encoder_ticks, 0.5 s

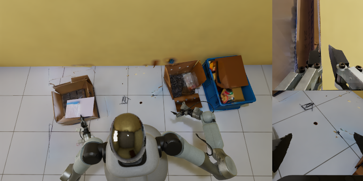R joints -119 35 65 100 35 8 -58, 276 -369 358, 47 67 -58, 81 -59 -2, 92. L joints 92 -54 -12 -72 -145 -12 61, 302 486 231, 96 29 -1, 2 -2 100, 15. Camera 35 -37 1621, 32 -2 -95, -9 -100 -1
690,2448,2791,3185,2446,2140,1393,92,3093,1438,1916,1230,393,1907,2746,15

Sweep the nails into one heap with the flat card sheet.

690,2448,2791,3185,2446,2140,1393,92,3134,1432,1915,1215,394,1903,2778,17
